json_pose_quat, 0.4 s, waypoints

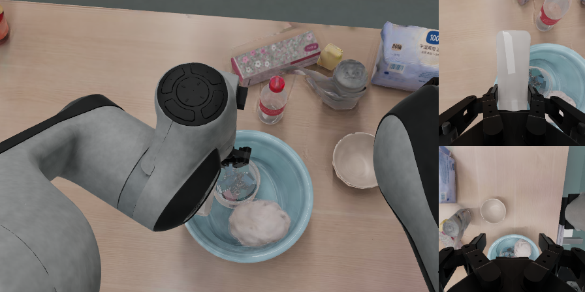R 329 -259 304, -2 -1 -100, -100 2 2, 85. L 365 15 141, 10 -2 -99, -16 -99 0, 43. Camera 142 -16 883, 31 2 -95, 6 -100 0
{"right": {"position": [0.329, -0.259, 0.304], "rotation": [0.011, 0.700, -0.714, -0.005], "gripper": 0.085}, "left": {"position": [0.365, 0.015, 0.141], "rotation": [0.004, 0.995, -0.082, 0.052], "gripper": 0.043}}

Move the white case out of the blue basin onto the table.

{"right": {"position": [0.315, -0.164, 0.207], "rotation": [0.059, 0.613, -0.784, -0.083]}, "left": {"position": [0.403, 0.174, 0.126], "rotation": [-0.001, 0.996, -0.088, 0.015], "gripper": 0.003}}
